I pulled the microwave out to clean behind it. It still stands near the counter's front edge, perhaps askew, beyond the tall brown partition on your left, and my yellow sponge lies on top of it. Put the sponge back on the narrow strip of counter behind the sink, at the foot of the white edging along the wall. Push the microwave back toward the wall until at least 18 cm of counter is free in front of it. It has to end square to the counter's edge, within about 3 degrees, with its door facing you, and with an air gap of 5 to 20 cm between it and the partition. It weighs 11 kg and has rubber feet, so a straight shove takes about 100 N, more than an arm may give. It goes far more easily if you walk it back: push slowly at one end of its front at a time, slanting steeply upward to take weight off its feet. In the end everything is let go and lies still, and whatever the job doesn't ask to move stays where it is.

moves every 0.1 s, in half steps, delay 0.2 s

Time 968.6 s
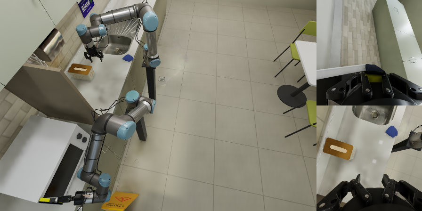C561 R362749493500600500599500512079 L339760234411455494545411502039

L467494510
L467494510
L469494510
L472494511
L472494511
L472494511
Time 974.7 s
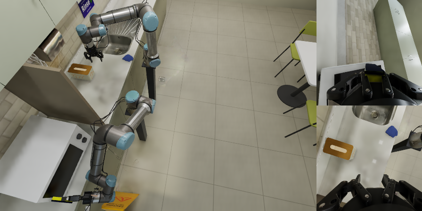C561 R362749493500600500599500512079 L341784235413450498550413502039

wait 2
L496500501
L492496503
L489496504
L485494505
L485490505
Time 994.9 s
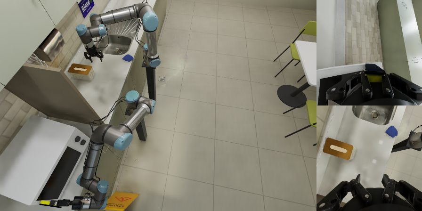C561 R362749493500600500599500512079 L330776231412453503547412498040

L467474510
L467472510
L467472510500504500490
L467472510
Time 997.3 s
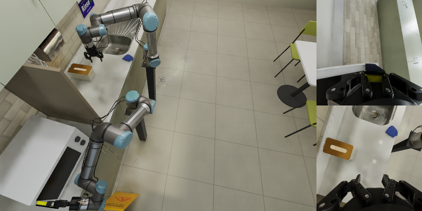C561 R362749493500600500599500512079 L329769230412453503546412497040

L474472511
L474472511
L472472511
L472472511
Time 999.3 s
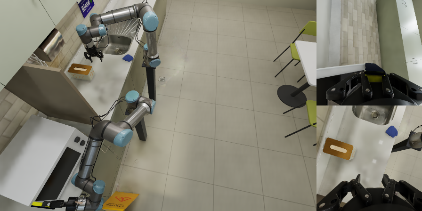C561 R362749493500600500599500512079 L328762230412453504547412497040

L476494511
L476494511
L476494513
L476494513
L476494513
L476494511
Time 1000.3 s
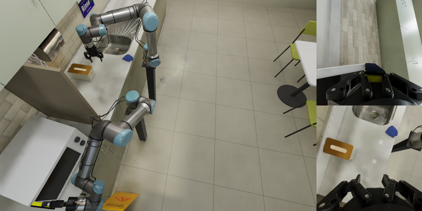C561 R362749493500600500599500512079 L328762230412453503547412497040

L489496506
L498496502
hold
L510498498
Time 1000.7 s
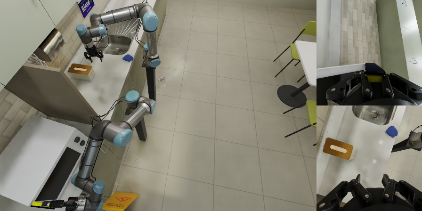C561 R362749493500600500599500512079 L328762230412453504547412497040

L521500494
L521502494
L521514492500504500490
L517524493
L509538496500506500490
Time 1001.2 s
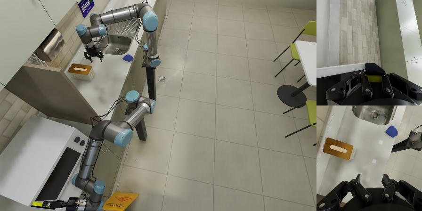C561 R362749493500600500599500512079 L329761230412453505547412497040

L506546497500508502490
L502540498500506502490
L500542498500508502490
L500544498500508500490
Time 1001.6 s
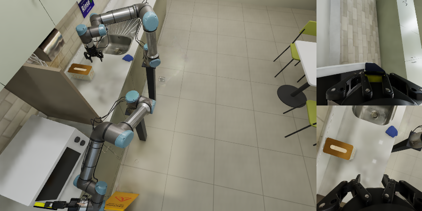C561 R362749493500600500599500512079 L331764230412453507547412496040

L500538500500506500490
L500542500500506500490
L500544500502506500490
L498538498
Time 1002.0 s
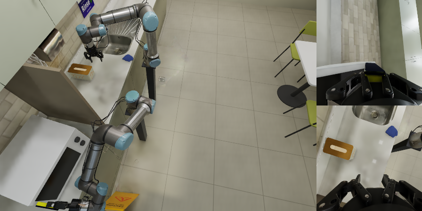C561 R362749493500600500599500512079 L331768229413452510548412495040

L498540498502506500490
L498540498502506502490
L500536498500506502490
L500538500500506502490
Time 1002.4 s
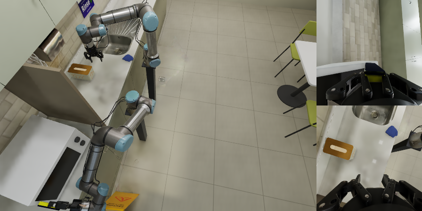C561 R362749493500600500599500512079 L331772229413452512547412494040

L500538500
L500538500500506500490
L500532500
L496522501
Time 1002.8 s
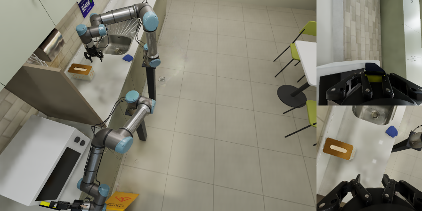C561 R362749493500600500599500512079 L331776229414451514548413493040

L492514501
L488508502
L485504505
L483502505
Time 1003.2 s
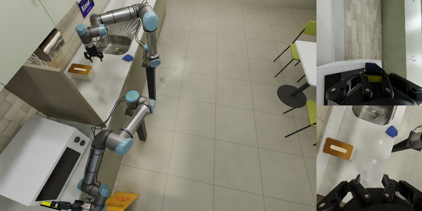C561 R362749493500600500599500512079 L331778229414451515548413492040

L485498505
L485494505
L487490506
L487488506
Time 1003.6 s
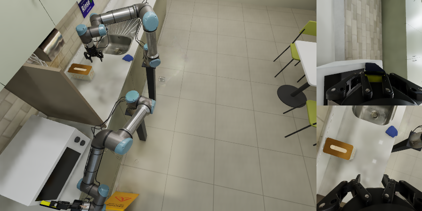C561 R362749493500600500599500512079 L329778230414452515548412492040

L487488506
L487488506
L485486509
L481484510
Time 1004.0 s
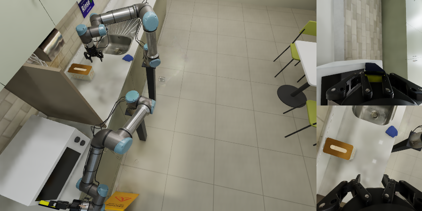C561 R362749493500600500599500512079 L328777230414452515548412492040

L480484512
L480484512
L480486512
L480488512
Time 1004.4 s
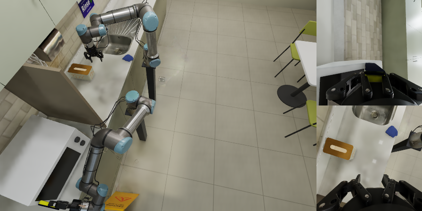C561 R362749493500600500599500512079 L328776230414452514548412492040

L480490512
L480492512
L480492512
L480494512
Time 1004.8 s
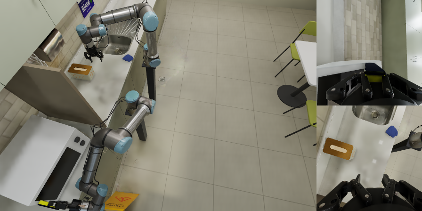C561 R362749493500600500599500512079 L328775230414452514548412492040

L480494512
L480494512
L479494510
L479494510
L479494510
L479494510
L479490510
L477486510
L477482510
L475478509
L473474509
L473474509
L471474509
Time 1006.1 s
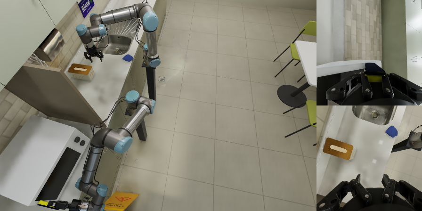C561 R362749493500600500599500512079 L328775230414452514548412492040

L471474509500504500490
L469472510
L469474508
L467474508
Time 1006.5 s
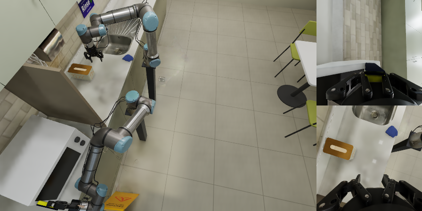C561 R362749493500600500599500512079 L328773230414452514548412491040

L467474508
L467472510
L465474510
L465472510
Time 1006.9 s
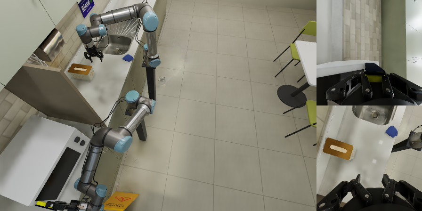C561 R362749493500600500599500512079 L328771230414452515547412491040

L463472511498504500490
L463478511
L465482510
L466486512
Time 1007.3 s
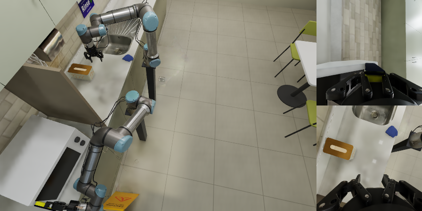C561 R362749493500600500599500512079 L328769229414452515547412491040

L466488512
L466490514
L466492514
L466496514
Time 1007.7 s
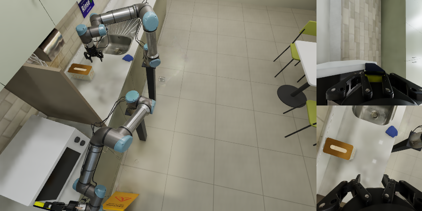C561 R362749493500600500599500512079 L328767229414452516547412490040

L466496514
L468496514
L470496516
L470496516
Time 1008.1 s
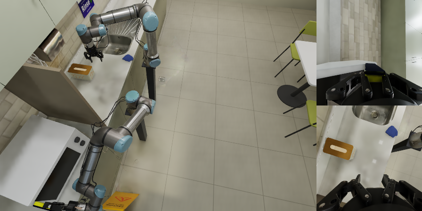C561 R362749493500600500599500512079 L327767229414452515548412491040

L468496514
L468500514
L470500514
L470498516
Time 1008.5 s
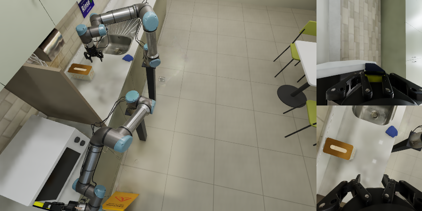C561 R362749493500600500599500512079 L327767229414452516547412491040

L472498515
L472498515
L472498513
L472500513
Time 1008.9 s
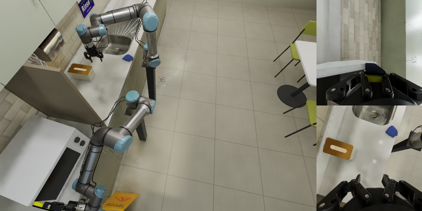C561 R362749493500600500599500512079 L327767229414452516547412491041

L472500513
L472500515
L472500515
L472500515
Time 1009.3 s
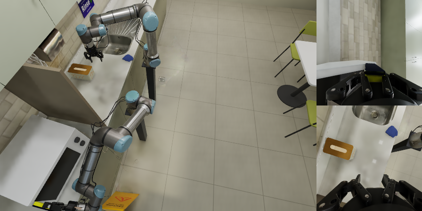C561 R362749493500600500599500512079 L327767229414452515548413491041

L472500513
L472500513
L472500513
L472496513
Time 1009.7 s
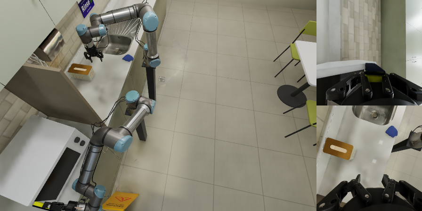C561 R362749493500600500599500512079 L327766229414452516547412491041

L472490513
L470486514
L468482514
L468478512
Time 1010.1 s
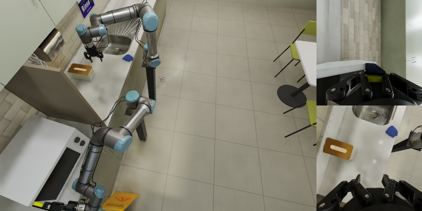C561 R362749493500600500599500512079 L327767229414452516548413491041

L468474512
L466472514
L466472512
L466472512498504502490
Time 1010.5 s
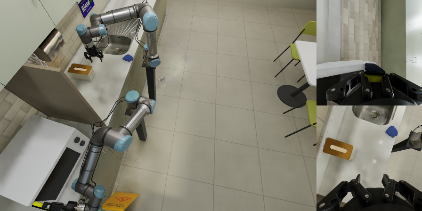C561 R362749493500600500599500512079 L327766229414452515547412491041

L464472513
L464472513
L462472513
L462472513
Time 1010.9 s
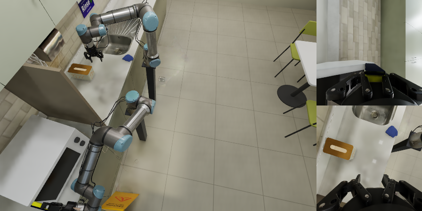C561 R362749493500600500599500512079 L327763229414452516547412490041

L464470515
L470476514
L472480513
L470484514
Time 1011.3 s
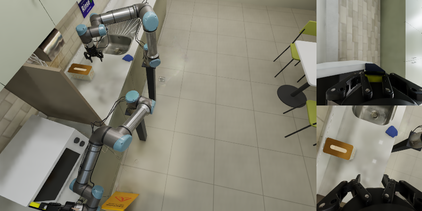C561 R362749493500600500599500512079 L325761228414451516548413490041

L470488514
L472488513
L472490513
L472490513
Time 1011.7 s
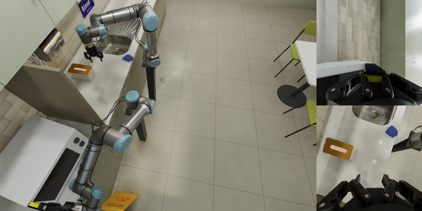C561 R362749493500600500599500512079 L325760228414451516548413490041

L472490513
L472492513
L472492513
L472494513
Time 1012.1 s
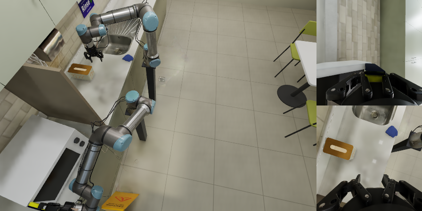C561 R362749493500600500599500512079 L325760228414451516548413490041

L472494513
L472494513
L472494513
L472494515
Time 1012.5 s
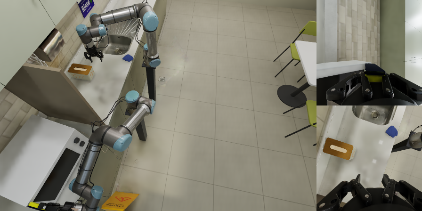C561 R362749493500600500599500512079 L325760228414451516548413491041

L483494509
L495496505
L495496505
L506496501
L518498497
L519508494
L523518492
L519534492
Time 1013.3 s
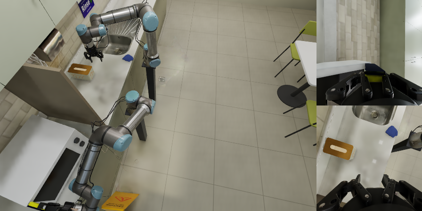C561 R362749493500600500599500512079 L325759229414451517548413490041

L511544496502498498490
L506538497
L502542500502496498490
L502548500
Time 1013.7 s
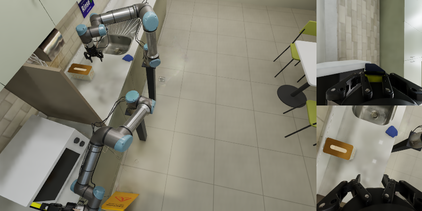C561 R362749493500600500599500512079 L328761228414451517548413491041

L500552502502496500490
L500556502502494500490
L500546500
L500546502
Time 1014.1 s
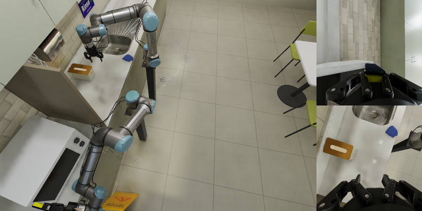C561 R362749493500600500599500512079 L328764228414452516548412491041

L498546502
L498540502
L498540502500498500490
L498540502
